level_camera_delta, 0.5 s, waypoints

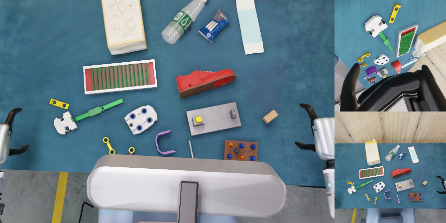R 376 921 137, -59 73 35, 1 -43 90, 100, tips -31 77 136, -38 161 138, -43 79 92, -54 79 74, -68 84 61. L -414 933 127, 63 67 40, -6 -46 88, 99, tips 39 64 136, 50 158 137, 49 78 87, 63 78 74, 72 83 55. Camera 1117, 0 98 19, 100 0 0

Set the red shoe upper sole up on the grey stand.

R385529580476489471493t500503499i499497501
